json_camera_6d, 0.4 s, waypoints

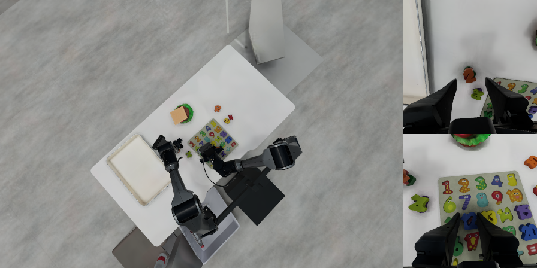R 33 88 910, -28 -33 90, 84 -55 6, 32. L -149 93 881, 1 12 99, 56 -82 9, 59. Camera 943, 0 -12 -99
{"right": {"position": [0.033, 0.088, 0.910], "rotation": [-0.471, -0.768, -0.434, 0.836, -0.546, 0.060], "gripper": 0.032}, "left": {"position": [-0.149, 0.093, 0.881], "rotation": [-0.826, -0.559, 0.071, 0.563, -0.821, 0.094], "gripper": 0.059}}

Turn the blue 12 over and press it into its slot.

{"right": {"position": [0.035, 0.090, 0.913], "rotation": [-0.468, -0.762, -0.447, 0.834, -0.548, 0.061], "gripper": 0.028}, "left": {"position": [-0.153, 0.094, 0.891], "rotation": [-0.867, -0.495, 0.064, 0.499, -0.861, 0.099], "gripper": 0.054}}
